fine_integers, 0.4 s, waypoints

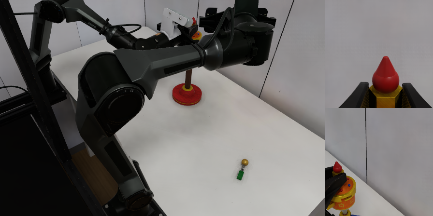R 378 -206 431, 65 73 -21, 75 -66 1, 83. L 438 -16 308, 99 10 2, 10 -99 0, 22. Camera -134 -582 702, 45 57 -69, 78 -62 0
37832,-20551,43072,-19175,-8713,-15611,8346,43805,-1551,30799,-21452,-1060,-21861,2243

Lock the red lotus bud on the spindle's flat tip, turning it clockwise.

37834,-20547,43070,-19177,-8715,-15611,8450,43861,-1497,30244,-21433,-1051,-21861,1178
